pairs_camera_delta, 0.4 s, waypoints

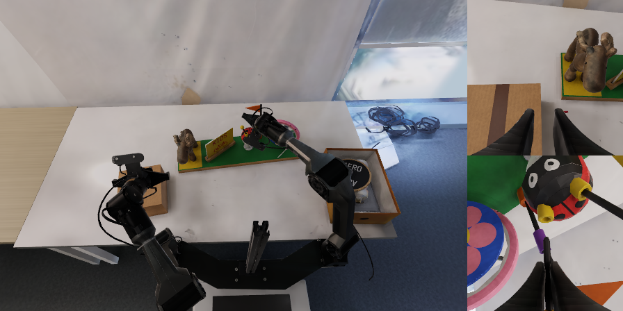R 109 -127 997, 4 -13 99, -90 -44 -2, 5. L -281 51 786, -10 -28 95, 99 -12 7, 17. Camera 966, -1 -55 -84

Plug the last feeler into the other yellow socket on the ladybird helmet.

R: position x=+0 y=+2 z=+8 rotation rx=+0.6 ry=+0.4 rz=-0.2 grip=-5 | L: position x=+0 y=+0 z=+0 rotation rx=+0.1 ry=+0.1 rz=-0.2 grip=+1
